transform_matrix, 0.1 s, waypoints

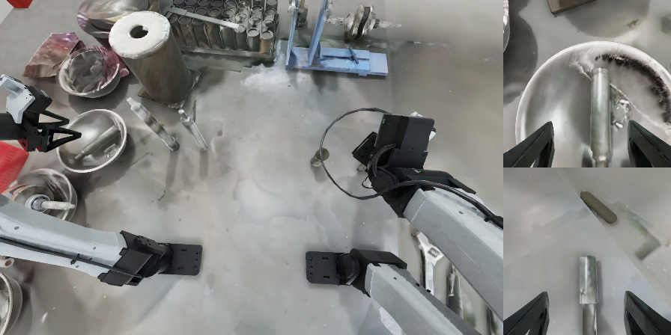R 284 -313 80, 54 -45 -71, -64 -77 -1, 61. L 306 493 112, 46 -38 -81, -64 -77 0, 59. Camera 77 -5 540, 31 4 -95, 5 -100 -2
right matrix: 0.540 -0.643 0.543 0.284 -0.459 -0.766 -0.450 -0.313 0.706 -0.006 -0.709 0.080; gripper: 0.061
left matrix: 0.619 -0.639 0.457 0.306 -0.516 -0.769 -0.376 0.493 0.592 -0.003 -0.806 0.112; gripper: 0.059

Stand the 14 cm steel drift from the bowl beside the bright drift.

right matrix: 0.540 -0.644 0.541 0.285 -0.460 -0.765 -0.451 -0.313 0.705 -0.005 -0.709 0.079
left matrix: 0.621 -0.640 0.452 0.306 -0.520 -0.768 -0.374 0.494 0.587 -0.003 -0.810 0.113; gripper: 0.060
